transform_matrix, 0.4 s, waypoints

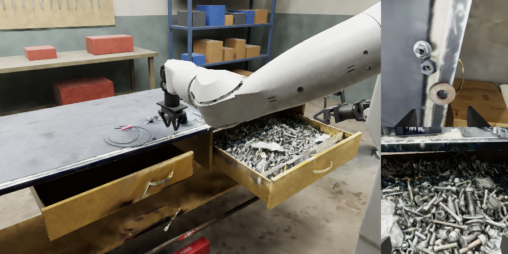R 443 -243 38, 93 -1 -37, -1 -100 -2, 89. L 690 373 48, 6 -1 -100, -98 -18 -6, 41. Camera -175 888 479, 75 -52 -40, -57 -82 0
right matrix: 0.375 -0.013 0.927 0.443 -0.019 -1.000 -0.007 -0.243 0.927 -0.015 -0.375 0.038; gripper: 0.089
left matrix: 0.183 -0.981 0.062 0.690 -0.983 -0.184 -0.011 0.373 0.023 -0.059 -0.998 0.048; gripper: 0.041

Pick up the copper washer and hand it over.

left matrix: 0.176 -0.982 0.062 0.691 -0.984 -0.176 -0.003 0.378 0.014 -0.060 -0.998 0.009; gripper: 0.040
